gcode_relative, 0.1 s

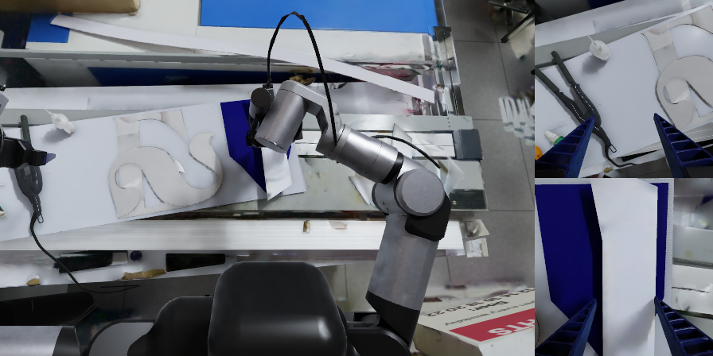R 468 -52 50, 28 5 -96, 16 -99 0, 73. L 385 473 176, 37 -7 -93, -18 -98 0, 79. Camera 147 5 860, 26 -5 -96, -1 -100 5

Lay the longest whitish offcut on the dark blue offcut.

T1 G91 G1 X1.4 Y5.8 Z-3.2 A0.0 B0.0 C0.0 S51.5
T2 G91 G1 X0.0 Y0.0 Z0.0 A0.0 B0.0 C0.0 S79.2
